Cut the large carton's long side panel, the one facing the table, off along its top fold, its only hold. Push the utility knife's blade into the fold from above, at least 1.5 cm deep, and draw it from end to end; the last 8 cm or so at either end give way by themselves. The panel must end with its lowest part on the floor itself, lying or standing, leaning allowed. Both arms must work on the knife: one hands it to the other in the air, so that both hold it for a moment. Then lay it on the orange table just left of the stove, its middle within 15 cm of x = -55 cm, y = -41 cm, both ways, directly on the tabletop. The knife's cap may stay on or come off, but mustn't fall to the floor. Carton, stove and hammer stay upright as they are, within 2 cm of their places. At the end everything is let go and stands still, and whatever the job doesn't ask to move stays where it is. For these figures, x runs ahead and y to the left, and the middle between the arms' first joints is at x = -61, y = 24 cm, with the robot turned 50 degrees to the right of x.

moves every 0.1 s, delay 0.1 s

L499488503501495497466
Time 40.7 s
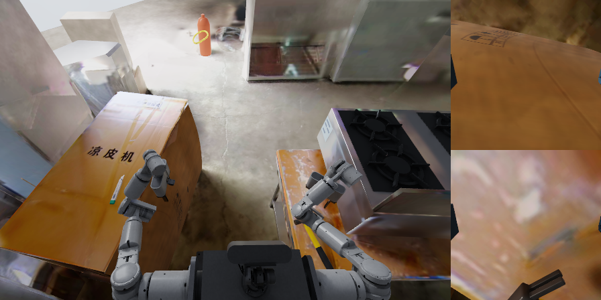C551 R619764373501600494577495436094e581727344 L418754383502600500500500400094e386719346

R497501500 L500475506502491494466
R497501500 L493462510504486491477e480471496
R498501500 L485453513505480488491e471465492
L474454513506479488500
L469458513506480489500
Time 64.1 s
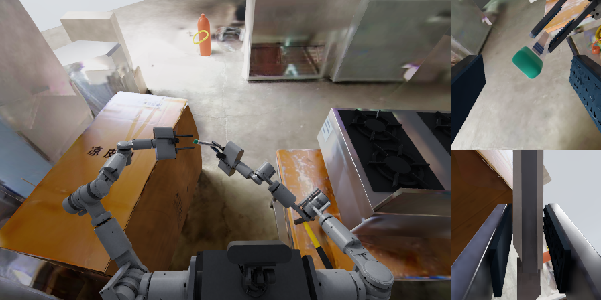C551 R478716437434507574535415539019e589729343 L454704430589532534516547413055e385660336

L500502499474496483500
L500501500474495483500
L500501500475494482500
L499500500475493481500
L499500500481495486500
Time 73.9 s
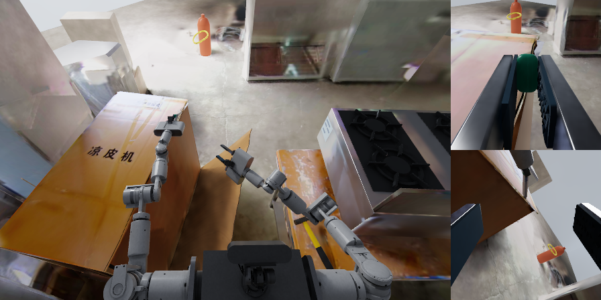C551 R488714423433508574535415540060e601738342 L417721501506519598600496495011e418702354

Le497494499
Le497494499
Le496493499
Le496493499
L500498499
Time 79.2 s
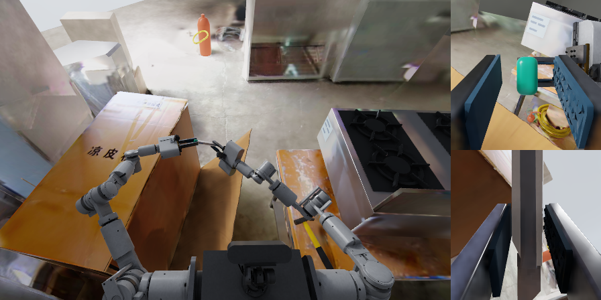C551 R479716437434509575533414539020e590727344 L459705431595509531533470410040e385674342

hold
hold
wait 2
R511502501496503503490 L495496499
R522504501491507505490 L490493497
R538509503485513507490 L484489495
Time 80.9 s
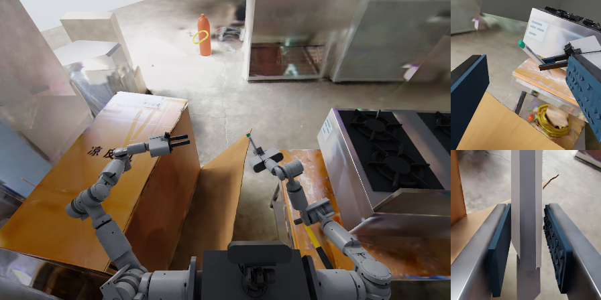C551 R544735438485556581591475534020e594738341 L449697429594509532533470410050e379670338

R557530490486518505490
R556532486486518505490
R555531482487519505490
R553531478487519505490
R552531476487519506490
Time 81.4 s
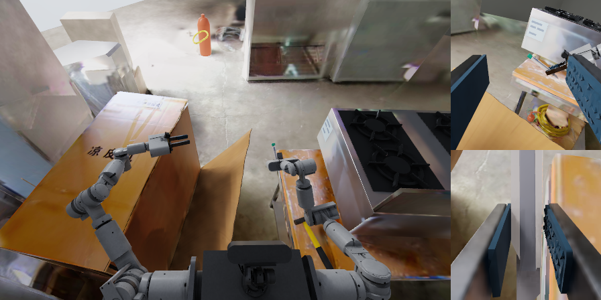C551 R575752431504576565600491504020e599741341 L449697429594509532533470410050e379670338

R550531473487520506490
R549530470487520506490
R540524473489517506490
R532519478492514505490
R516517489496507502490
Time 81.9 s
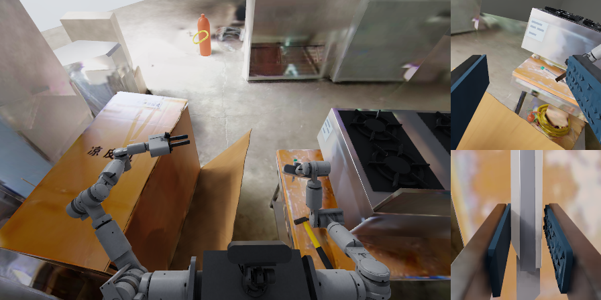C551 R600767417514589543595499470020e605745340 L449697429594509532533470410050e379670338

R504517497
R501513500
R500510500
R500505500
hold
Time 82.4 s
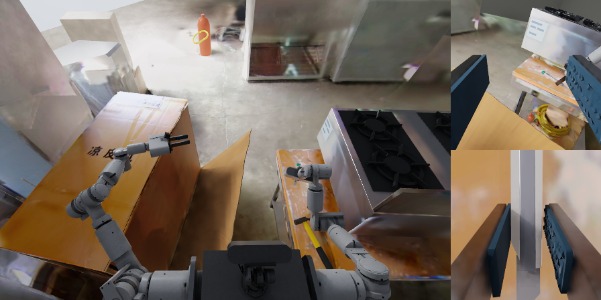C551 R604774415515590540594500466020e607749337 L449697429594509532533470410050e379670338

hold
hold
R500500500500500500525
R500500500500500500525
R500500500500500500519
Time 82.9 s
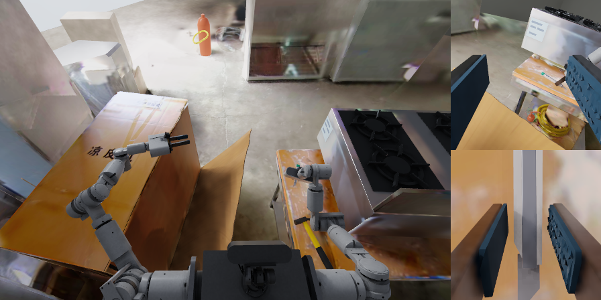C551 R604774415515590540594500466026e607749337 L449697429594509532533470410050e379670338

R500499500500500500506
hold
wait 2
R500491500
R500483500
R500471500
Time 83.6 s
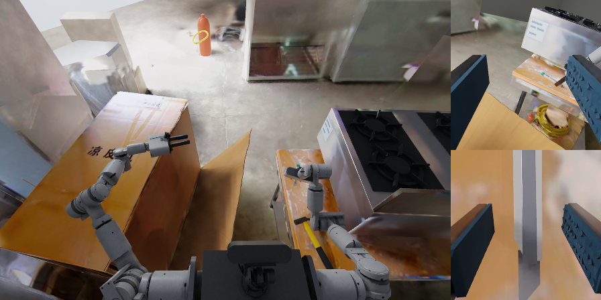C551 R604773415515591539594500466045e607748338 L449697429594509532533470410050e379670338

R500462500
R500467501
R500476501
R500488500
R500497500
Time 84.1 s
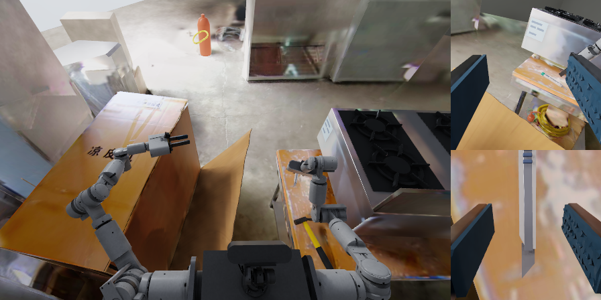C551 R603758415515590540594499466045e606738344 L449697429594509532533470410050e379670338

hold
hold
hold
hold
hold
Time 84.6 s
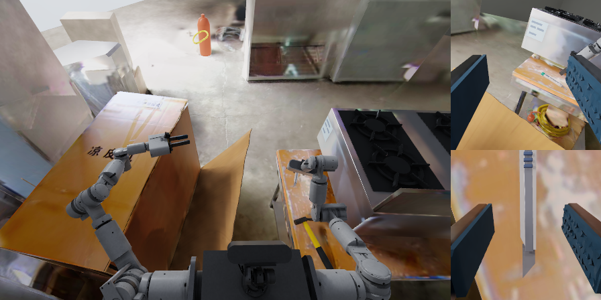C551 R603757415515590540594499466045e606738344 L449697429594509532533470410050e379670338

hold
hold
hold
hold
hold
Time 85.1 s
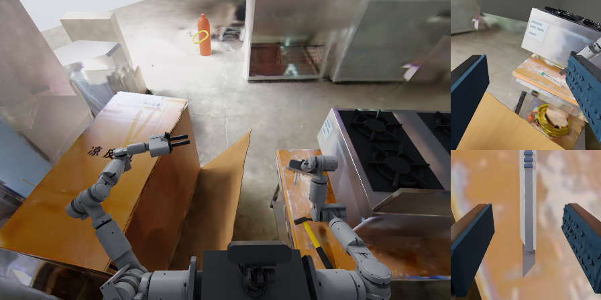C551 R603757415515590540594499466045e606738344 L449697429594509532533470410050e379670338

hold
hold
hold
hold
hold
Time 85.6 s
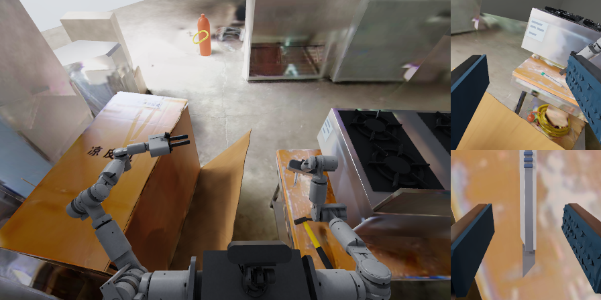C551 R603757415515590540594499466045e606738344 L449697429594509532533470410050e379670338

done
